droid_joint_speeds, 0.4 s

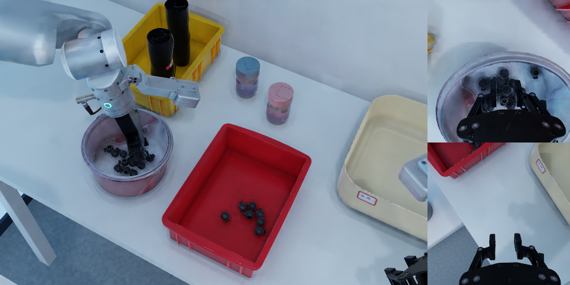R joints 109 87 -105 -102 37 40 67, 393 -347 194, 24 40 -89, 86 -51 0, 27. L joints -99 34 115 -91 -100 58 5, 455 137 52, 12 -14 -98, -75 -66 0, 24. Camera 33 -265 853, 50 30 -81, 51 -86 0

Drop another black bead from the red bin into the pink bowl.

[0.00, 0.00, 0.00, 0.00, 0.00, 0.00, 0.00, 0.61, 0.00, -0.01, 0.01, 0.02, 0.01, 0.00, -0.02, 0.61]
